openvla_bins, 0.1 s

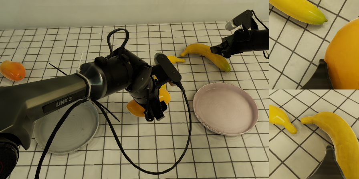R 284 -148 745, -49 -7 87, 76 -53 39, 56. L 44 30 604, 26 29 92, 48 79 -38, 62. Camera 579, -4 -62 -78

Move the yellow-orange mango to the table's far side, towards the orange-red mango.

128 128 128 128 128 128 143 128 128 128 128 128 128 55
